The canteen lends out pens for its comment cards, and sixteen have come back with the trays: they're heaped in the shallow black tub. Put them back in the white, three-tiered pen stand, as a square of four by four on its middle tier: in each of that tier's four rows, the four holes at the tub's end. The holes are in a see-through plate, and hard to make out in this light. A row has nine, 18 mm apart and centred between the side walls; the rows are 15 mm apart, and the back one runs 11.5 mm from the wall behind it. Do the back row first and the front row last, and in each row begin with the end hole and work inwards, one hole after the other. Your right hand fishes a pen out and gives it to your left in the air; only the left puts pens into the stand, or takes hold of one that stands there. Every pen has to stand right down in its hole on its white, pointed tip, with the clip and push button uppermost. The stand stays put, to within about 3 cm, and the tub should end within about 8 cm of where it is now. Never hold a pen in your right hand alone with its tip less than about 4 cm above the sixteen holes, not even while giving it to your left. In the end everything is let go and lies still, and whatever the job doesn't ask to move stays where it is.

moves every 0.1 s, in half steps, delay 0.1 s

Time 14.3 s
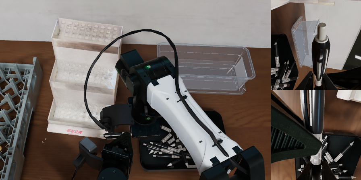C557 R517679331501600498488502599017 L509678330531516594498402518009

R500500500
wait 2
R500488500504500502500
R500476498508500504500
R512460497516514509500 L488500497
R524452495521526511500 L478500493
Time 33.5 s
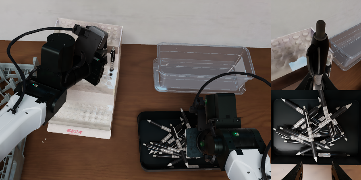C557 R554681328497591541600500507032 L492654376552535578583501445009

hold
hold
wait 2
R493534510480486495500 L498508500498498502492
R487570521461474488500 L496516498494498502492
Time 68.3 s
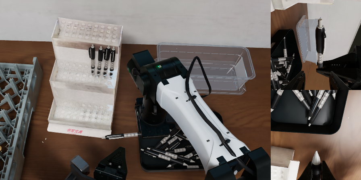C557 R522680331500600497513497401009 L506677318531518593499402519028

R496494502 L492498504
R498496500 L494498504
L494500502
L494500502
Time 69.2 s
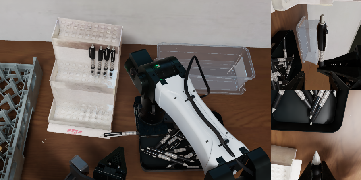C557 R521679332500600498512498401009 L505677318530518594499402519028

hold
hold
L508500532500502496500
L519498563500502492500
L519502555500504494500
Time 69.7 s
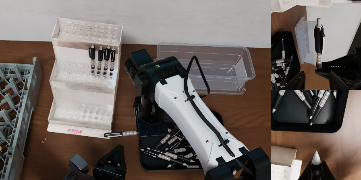C557 R521679332501600498512498401009 L505675323528515595495402517028

L519516523498508502500
L516518501496510504500
L514516501498508504500
L512516501498506504500
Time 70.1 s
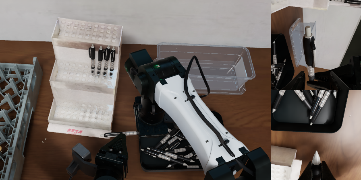C557 R521679332501600498512498401009 L506675325529515595494402518028

L510516501498506504500
L506514500
L504508502
L505506512
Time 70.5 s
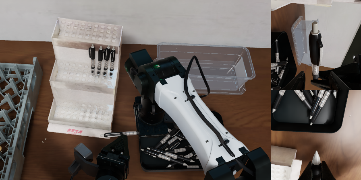C557 R521679332501600498512498401009 L507676326531517594495402519028

L509506523
L510504529
L509502526
L505502514
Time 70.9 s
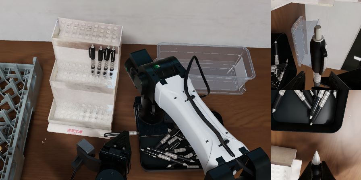C557 R521679332501600498512498401009 L509678330531517594495402519028

L504500506
hold
hold
L500500500500500500472
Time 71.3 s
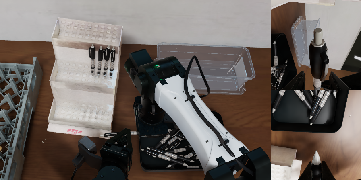C557 R521679332501600498512498401009 L509678330532517593496402519028

L500500500500500500472
L500498500502500500492
L500498500502498500492
L500498500500498500492
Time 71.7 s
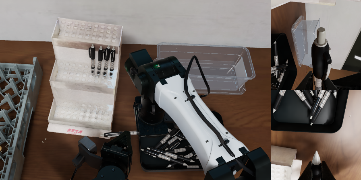C557 R521679332501600498512498401009 L509678330532517593496402519009

hold
hold
R500500500500500502515
R500500498500500502515
R500500498500500502512
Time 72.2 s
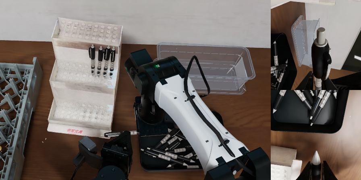C557 R521679332501600498512498401017 L509678331532517593496402519009

L496500500
L496500500
hold
R502484496504500502500
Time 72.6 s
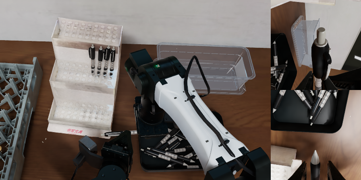C557 R521679332500600498512498401023 L509678331531517593496402520009

R504470494510498505500
R518456493522478505500 L486498495
R537442490532458508500 L476498493502500500492
R567458490538420498510 L456488496505506516492
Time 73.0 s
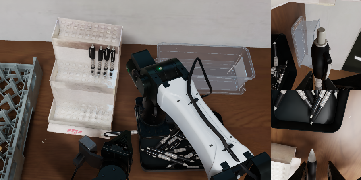C557 R522676331497600505521506402023 L509677331531516594495402519009

R593486489539390486510 L436482503506510532492
R611514488538366468505 L433462520515522565492
R617526488538352456500 L446446531523536589492
R615526488539348444500 L462440536532550610492
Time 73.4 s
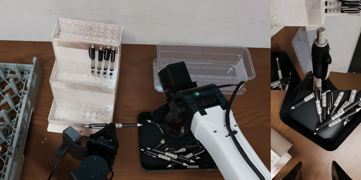C557 R534676330493597522563522425033 L497673334528521594515403517009

R611524488537350438500 L480428541540560620492
R589518487531372442500 L494416544545568623492
R569512488523396449500 L496412542551572623492
R536504492514430467500 L496412544556574621492
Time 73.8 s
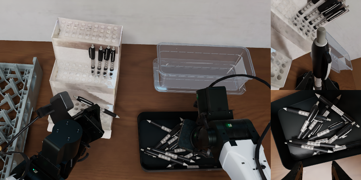C557 R551681328496593537598511483033 L488665343535530589569428498009

R516498497509460480500 L494414544558576619492
R506494500507480490500 L501420558555568601492
R504492498504490496500 L510432573548562585492
R504492498504496498500 L532472582531546558492
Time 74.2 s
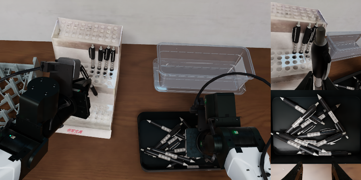C557 R554682328497592539600500506033 L484649356544533583590484458009

R504492500 L546502583518532535492
R504494500 L560524569509522519492
R502496500 L563534557503514510492
L554528541502510504492
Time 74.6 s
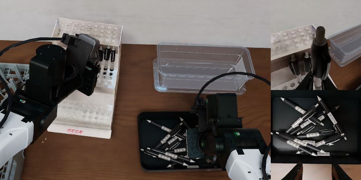C557 R554681328498591540600499507033 L489651369548535580586500448009

L551518529502508500492
L533506518504506500492
L519502511
L514502505
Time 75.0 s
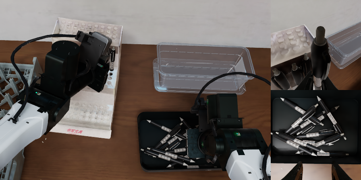C557 R554681328497591540600500507033 L494654372550535579584501446009

L514502505
L514504505
L514504505
L512504503
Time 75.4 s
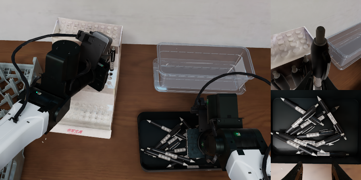C557 R554681328497591540600500507033 L495653372550534579584502446009

L508504500
L504500500
hold
hold
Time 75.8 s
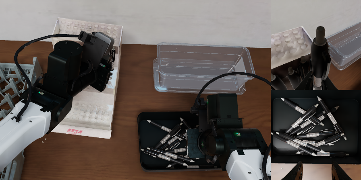C557 R554681328497591540600500507033 L496654373551534579584502445009

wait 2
R502508500498488494500 L502506502
R502516502495474488500 L504512502498502500492
R502538502485444473500 L504528504494502500492
R502556504476418461500 L506538506492502502492
R504574506468394454500 L506550506490502501492
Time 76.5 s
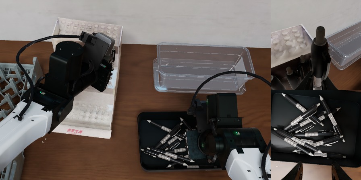C557 R554685328498593536596492526033 L496657374551536578584502445009

R505572510469378450500 L506558506488502503492
R505562514470372454500 L506558504488502503492
R507558516472372458500 L506556504488502503492
R505546516478392467500 L504540502490502501492
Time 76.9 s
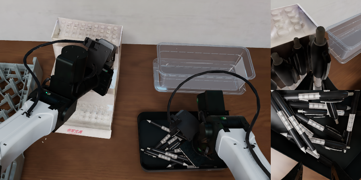C557 R555696327500598519570486570033 L496666375550541576584501445009

R503536512481412475500 L502526500494502500492
R499518512489442483500 L502510498
R497506512495464488500 L502504496
R497502510496478492500 L502504496
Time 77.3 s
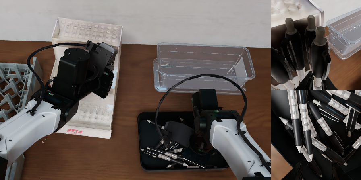C557 R556702328503599512536488593033 L497670375549543575584500445009

R497500510496486494500 L502504496
R497500510498488494500 L502504496
R497500510498490494500 L502504496
R498502506496494496500 L500504496
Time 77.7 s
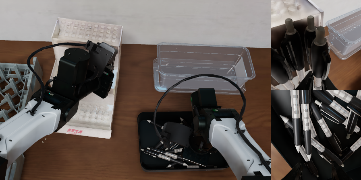C557 R556702329504599512531488594033 L497669375550543575583500445009

R500502504 L500504498
L500504498
L500504498
L500504498
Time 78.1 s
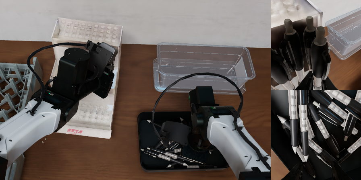C557 R556702330505599511530488595033 L497669375550543575583500445009

L500504498
L500504498
R500504500500500500486 L500504498498500500514
R500508498498500500486 L500504498498500500506
R500524492492500500492 L500504498
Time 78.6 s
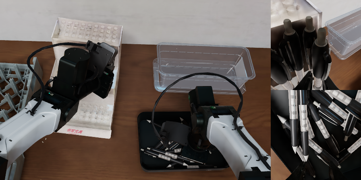C557 R556702330505599511530488595023 L497669375551543575583500444015

R501538486486500499500 L496504500
R501548480480500499500 L490502493
R501552478480500499500 L487500487
R501538486486500499500 L470492462
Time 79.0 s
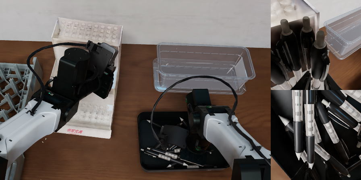C557 R556708328505600503529496595019 L497670375551543574583499444015

R501526490490500499500 L455480440
R500512494 L443452409499490490513
R500506498 L434426392499484478513
L445442377487464449507
